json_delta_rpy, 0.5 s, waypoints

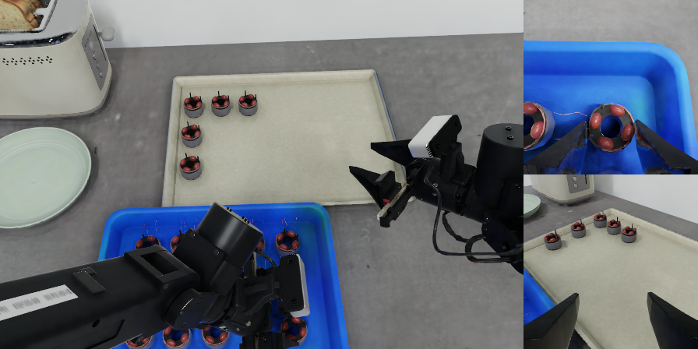R 440 -158 116, 67 66 -33, 70 -71 0, 51. L 246 -32 28, -3 -60 -80, -100 2 2, 35. Camera 74 14 604, 58 -4 -81, -7 -100 0

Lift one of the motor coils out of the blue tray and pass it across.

{"right": {"position": {"x": -0.7, "y": 13.8, "z": -4.3}, "rotation": {"roll": -1.6, "pitch": 1.0, "yaw": 5.4}, "grip": 0.56}, "left": {"position": {"x": 2.5, "y": 1.7, "z": 24.7}, "rotation": {"roll": 0.7, "pitch": -0.6, "yaw": 0.6}, "grip": 0.23}}
